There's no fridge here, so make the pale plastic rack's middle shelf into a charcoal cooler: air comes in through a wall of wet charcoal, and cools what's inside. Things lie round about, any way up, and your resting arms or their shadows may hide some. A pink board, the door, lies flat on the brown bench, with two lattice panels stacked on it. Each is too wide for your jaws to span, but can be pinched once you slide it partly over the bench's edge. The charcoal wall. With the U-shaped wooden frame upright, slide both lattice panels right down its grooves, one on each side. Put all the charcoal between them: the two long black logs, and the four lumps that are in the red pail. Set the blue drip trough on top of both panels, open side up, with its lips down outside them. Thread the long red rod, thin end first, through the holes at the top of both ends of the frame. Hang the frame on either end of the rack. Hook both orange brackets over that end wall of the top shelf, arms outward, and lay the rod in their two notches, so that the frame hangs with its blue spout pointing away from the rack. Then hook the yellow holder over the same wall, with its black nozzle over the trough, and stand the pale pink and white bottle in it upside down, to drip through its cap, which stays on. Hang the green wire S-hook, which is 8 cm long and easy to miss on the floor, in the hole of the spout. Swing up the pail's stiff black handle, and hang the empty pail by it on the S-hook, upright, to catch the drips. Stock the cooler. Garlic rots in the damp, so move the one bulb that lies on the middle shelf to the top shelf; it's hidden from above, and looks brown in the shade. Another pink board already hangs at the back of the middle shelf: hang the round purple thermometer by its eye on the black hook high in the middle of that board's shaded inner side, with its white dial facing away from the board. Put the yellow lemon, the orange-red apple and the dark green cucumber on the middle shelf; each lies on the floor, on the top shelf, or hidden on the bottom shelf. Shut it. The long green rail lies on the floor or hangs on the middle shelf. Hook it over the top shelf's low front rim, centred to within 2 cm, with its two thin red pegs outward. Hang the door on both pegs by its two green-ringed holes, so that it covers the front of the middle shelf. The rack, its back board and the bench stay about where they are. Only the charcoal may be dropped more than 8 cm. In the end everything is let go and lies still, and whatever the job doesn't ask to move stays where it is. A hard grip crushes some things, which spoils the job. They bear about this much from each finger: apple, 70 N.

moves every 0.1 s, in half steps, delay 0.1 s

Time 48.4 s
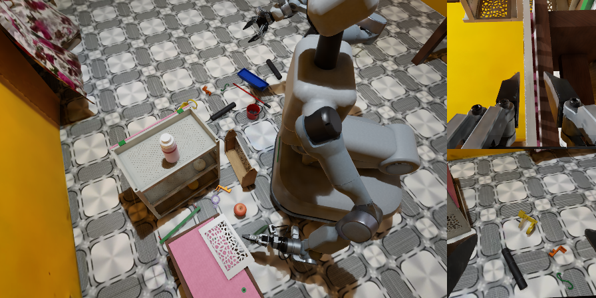C560 R528712533419556484479497598102e668684502 L520800302402501520501600499024e616712299

L472496506
L470496505
L470498505e501512512
L479496503e504512513
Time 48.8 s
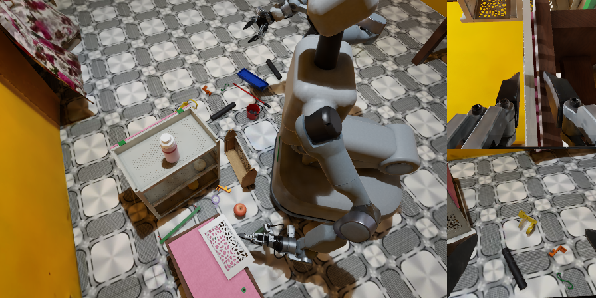C560 R528712533419556484479497598102e668684502 L514800304402501521501600499024e616713300

L489496499
hold
L499500502500500500476
L499500502500500500476
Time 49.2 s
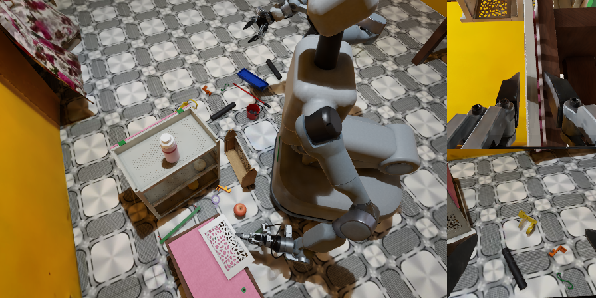C560 R528712533419556484479497598102e668684502 L513799303402501521501600499015e616714301

L499500502500500500485
L499500502500500500491
L499500502500500500491
L500500500500500500491
L500482500
L500464500
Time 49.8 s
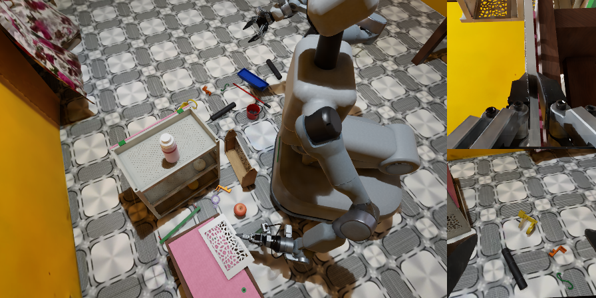C560 R528712533419556484479497598102e668684502 L513799304402501521501600499009e617712300

L501438498
L500422500
L499446502
L499478502e511490501
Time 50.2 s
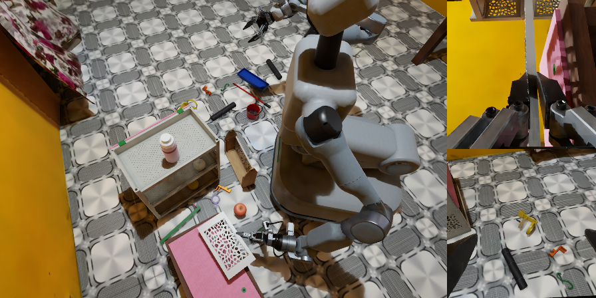C560 R528712533419556484479497598102e668684502 L513787304402501521501600499009e621704297

Le505504507
hold
hold
hold
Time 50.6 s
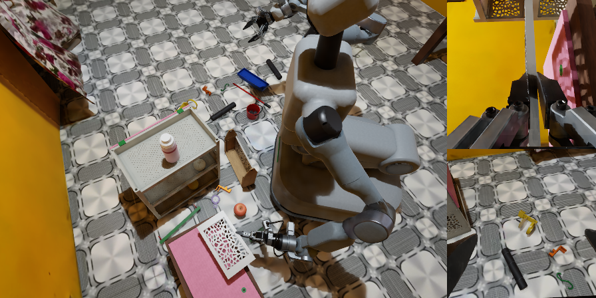C560 R528712533419556484479497598102e668684502 L513787304402501521501600499009e623701297

hold
L502474501
L500450500
L500426500
L497412501
L498404504
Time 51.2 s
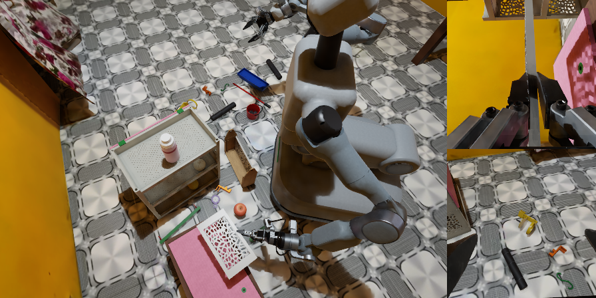C560 R528712533419556484479497598102e668684502 L513774303402501520501600499009e626692294

L498402504
L500442504
L498480504
hold
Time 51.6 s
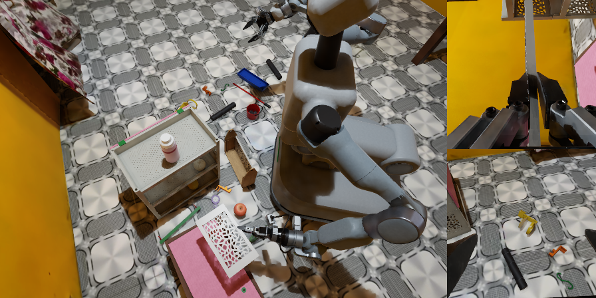C560 R528712533419556484479497598102e668684502 L513762304402501520501600500009e628681292

hold
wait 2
L491496509504500502491e497508501
L467484530517500506491e491522500
L432462562531502514491e479544496
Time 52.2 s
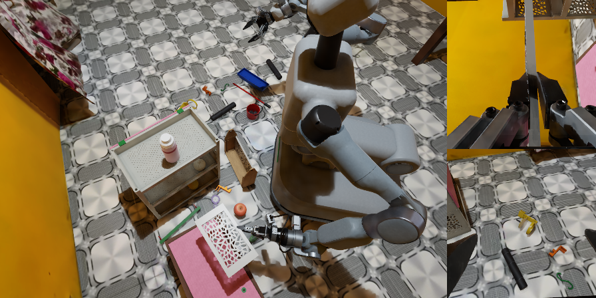C560 R528712533419556484479497598102e668684502 L511761305402499520499600504009e627684292

L402436596546506519491e467562494
L384406622560510524491e455574495
L380372643570516527491e442582495
L385338655575524529491e429586498
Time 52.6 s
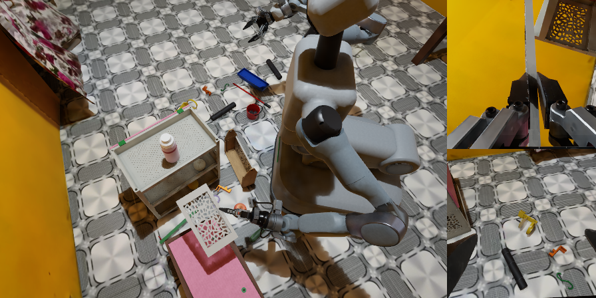C560 R528712533419556484479497598102e668684502 L489744327405476520487589543009e618696291

L400308660580532532491e418586498
L424282657582540533491e405580501
L457264651578548533491e398570502
L492256635573552533491e395558503
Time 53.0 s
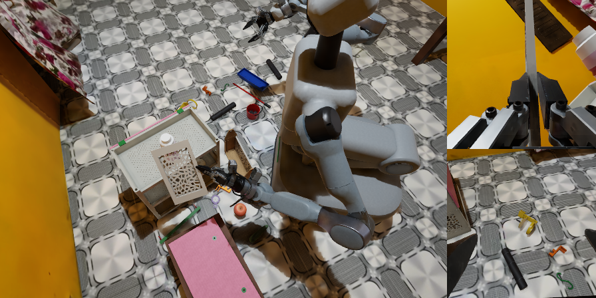C560 R528712533419556484479497598102e668684502 L472703357418446520490547588009e601711291

L523262613567556532491e395546503
L549276593561556531491e399534505
L566300572551554528491e406524504
L574330553542550524491e418514503
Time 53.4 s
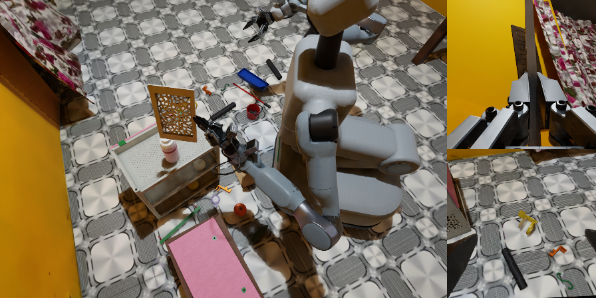C560 R528712533419556484479497598102e668684502 L478659376439423518522505597009e582719291

L572366535532542521491e434506502
L561404522523532516491e449504503
L537444512513518509491e468502502
L517476506504508505491e486500502
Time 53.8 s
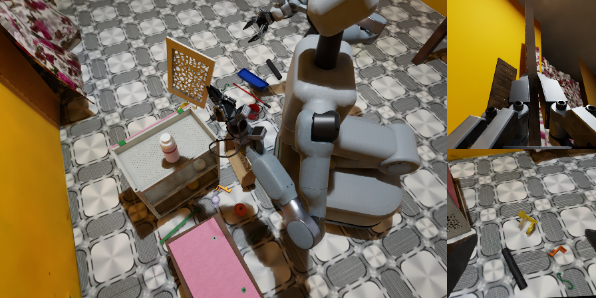C560 R528712533419556484479497598102e668684502 L489639381452414516543492590009e571720292

L505494503
hold
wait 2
L499502506e498504504
L492508521496504495491e488502501
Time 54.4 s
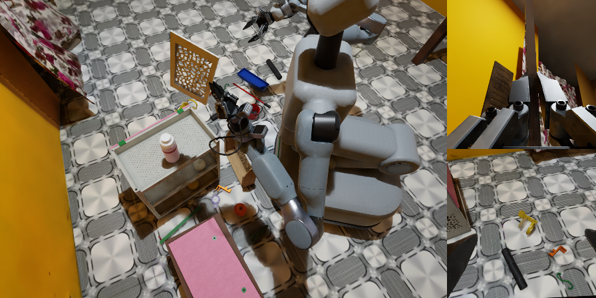C560 R528712533419556484479497598102e668684502 L490638382453414517545492589009e569720292

L484520544492508489491e479496498
L481530564488512485491e464490495
L480542584482516482491e454486494
L482554601477520479491e448480492
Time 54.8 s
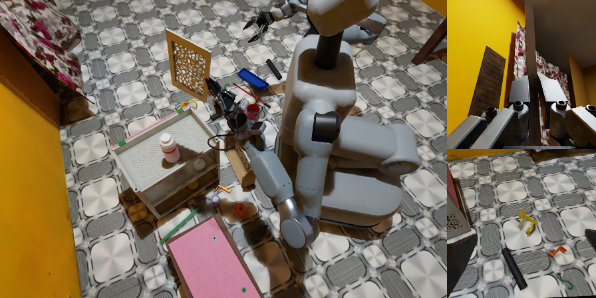C560 R528712533419556484479497598102e668684502 L486644394445421528551495586009e563718291

L486572616470524476491e442474491
L493592624464526475491e438466489
L502612624460526473491e437462491
L511636620454526472491e437456491
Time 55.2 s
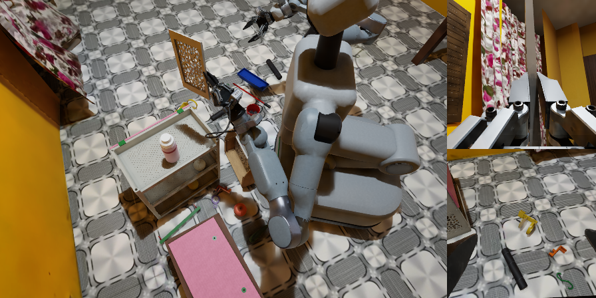C560 R528712533419556484479497598102e668684502 L484663418439443555565504576009e552712289

L521658608448526469491e443450489
L530676587445524467491e448444487
L538688562444524469491e454442488
L544696532442522468491e463440485
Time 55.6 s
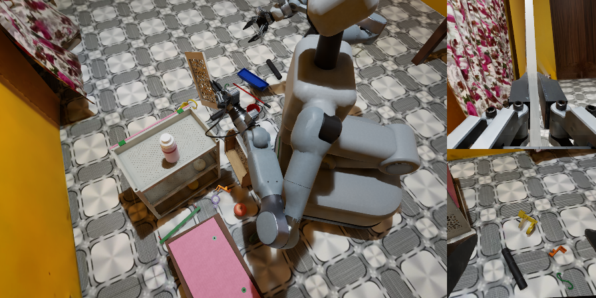C560 R528712533419556484479497598102e668684502 L490699437443485581580513559009e542701286

L547700501443518466491e469438486
L553690475445514467491e476440485
L556680452447512468491e484444487
L558662435452510466491e491446487
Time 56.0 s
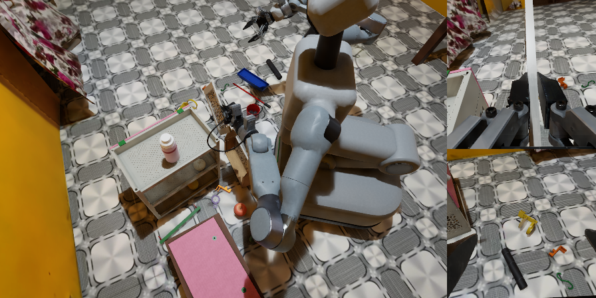C560 R528712533419556484479497598102e668684502 L501740433455533583589512544009e537689283

L555642423457508469491e497452487
L552620421463506472491e501458489
L547598425468502475491e502468492
L541572438474500480491e504476493
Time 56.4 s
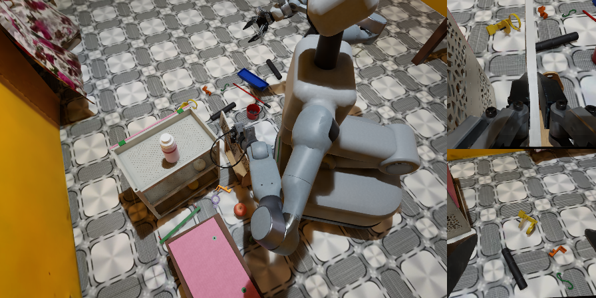C560 R528712533419556484479497598102e668684502 L512765417469563571593503538009e537681281

L533550454482500486491e503482495
L520528474491502491491e502488496
L511514488496502495491e501494498
L499506493
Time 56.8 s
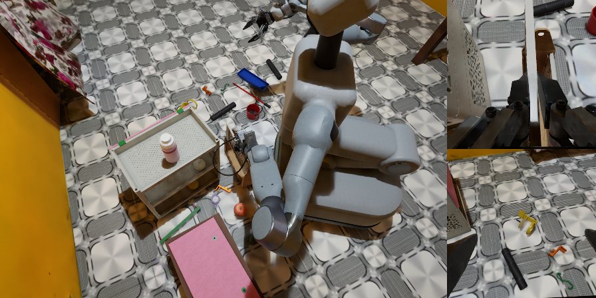C560 R528712533419556484479497598102e668684502 L517772411474570566593499537009e537678280

L497502496
hold
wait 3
L498506499
L498510499
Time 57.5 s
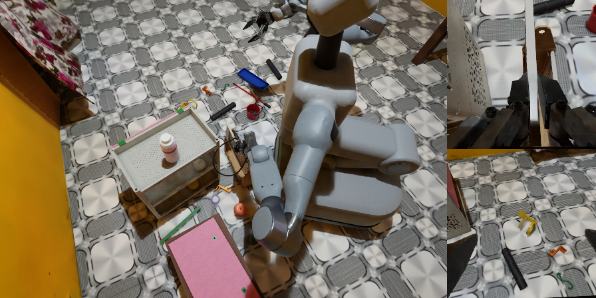C560 R528712533419556484479497598102e668684502 L517772410474571566593500537009e537678280

L498510499
L502510501
L502510501
L502510501
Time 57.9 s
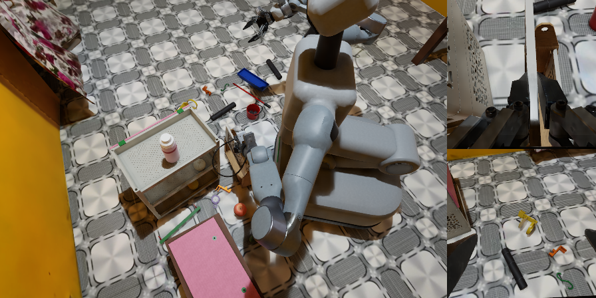C560 R528712533419556484479497598102e668684502 L516774410473571566593500537009e536679280

L502512501
L503510504
L502510501
L502510501
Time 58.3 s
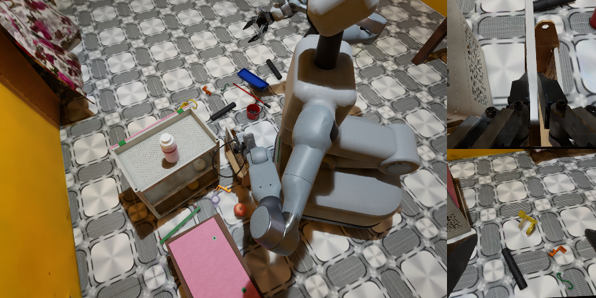C560 R528712533419556484479497598102e668684502 L516775410473571566593500537009e536679281

L504512502
L504512502
L503512499
L503514499
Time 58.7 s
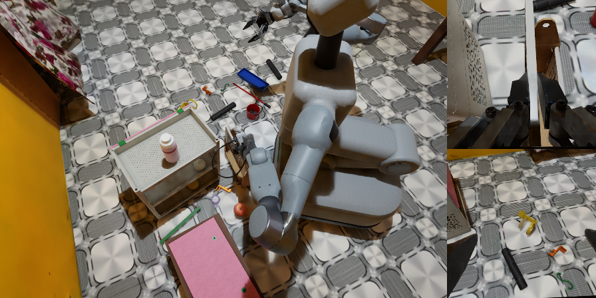C560 R528712533419556484479497598102e668684502 L516777410473570566593500537009e535680281

L504514500
L505514498
L504514497
L504516497
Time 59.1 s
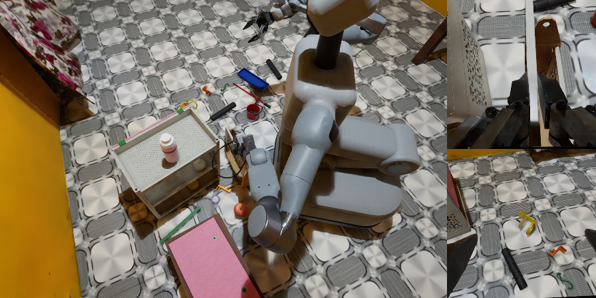C560 R528712533419556484479497598102e668684502 L515778411473570566593500537009e534681282

L505520496
L505520494
L505518491
L505516489
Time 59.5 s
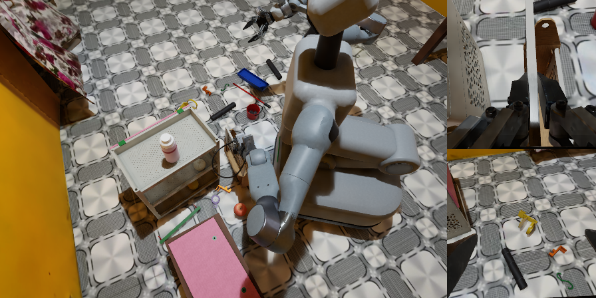C560 R528712533419556484479497598102e668684502 L515779412473569567593501537009e534682282

L505514489
L507514490
L507514490
L505514489
L505514489
L505514489
L507512490498498499491
L507512490500498500491
L508510488503498499491
L506508488504498500491
